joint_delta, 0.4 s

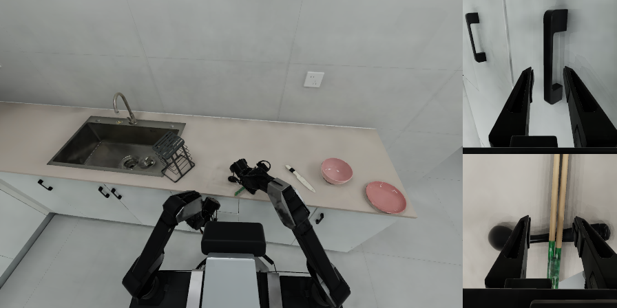R joints 41 141 -114 39 -24 82, 443 -64 56, 55 -7 -83, -65 -67 -37, 36. L joints -38 143 -43 -44 34 -114, 376 179 -109, 68 19 -71, 73 -8 68, 26. Camera -97 -12 903, 64 4 -76, 4 -100 -2

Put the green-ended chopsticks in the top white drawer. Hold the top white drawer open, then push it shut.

R489522539441507495499 L517543466481492517501
